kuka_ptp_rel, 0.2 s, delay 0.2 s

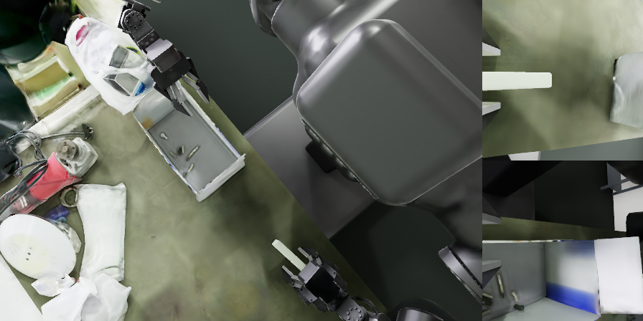R joints 93 -63 -55 -130 -27 -12 57, 161 -271 118, -3 77 -64, 100 0 -5, 39. L joints 20 80 -21 -146 26 34 -23, 205 142 42, 9 -61 -79, -99 -14 0, 49. Camera 237 -16 871, -10 -12 -99, -78 63 0

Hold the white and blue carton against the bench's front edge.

R: PTP_REL {A1 0.08, A2 3.60, A3 -5.44, A4 -1.78, A5 -3.35, A6 1.36, A7 5.28}
R: GRIP(40.4)
L: PTP_REL {A1 -0.29, A2 9.73, A3 2.78, A4 -2.56, A5 10.56, A6 -4.19, A7 5.94}
L: GRIP(49.7)
